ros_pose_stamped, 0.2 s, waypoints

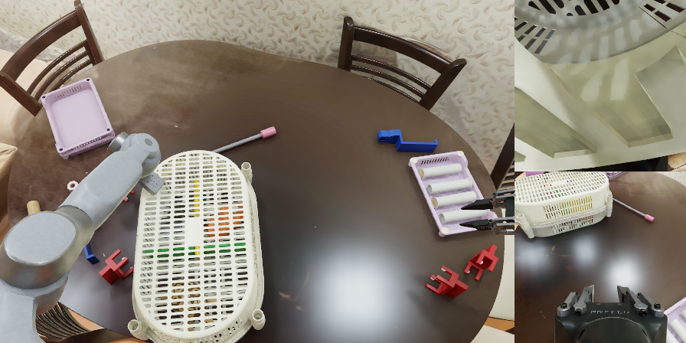R 281 -551 263, 42 54 -72, 79 -61 1, 37. L 728 178 37, 37 33 -87, -67 74 0, 38. Camera 66 -25 1026, 50 -16 -85, -30 -95 0
right_pose: {position: {x: 0.2806, y: -0.5511, z: 0.2635}, orientation: {x: -0.833, y: -0.411, z: -0.335, w: 0.161}}
right_gripper: {position: 0.0368}
left_pose: {position: {x: 0.7277, y: 0.1782, z: 0.0373}, orientation: {x: -0.346, y: 0.902, z: 0.092, w: 0.242}}
left_gripper: {position: 0.0380}

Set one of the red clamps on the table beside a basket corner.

right_pose: {position: {x: 0.2808, y: -0.5512, z: 0.2636}, orientation: {x: -0.832, y: -0.411, z: -0.335, w: 0.161}}
right_gripper: {position: 0.0377}
left_pose: {position: {x: 0.7274, y: 0.1784, z: 0.0373}, orientation: {x: -0.347, y: 0.902, z: 0.092, w: 0.242}}
left_gripper: {position: 0.0000}
